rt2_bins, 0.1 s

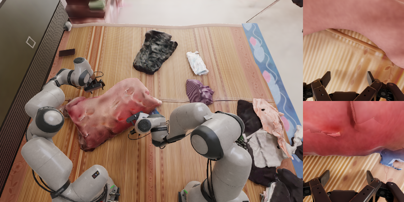R 392 101 16, 22 17 -96, 57 -82 -1, 89. L 682 465 24, -7 -4 -100, -45 89 -1, 89. Camera 75 5 1134, 44 1 -90, 6 -100 2

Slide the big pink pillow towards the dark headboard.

0 135 131 128 131 124 137 1 123 138 128 127 131 137 1
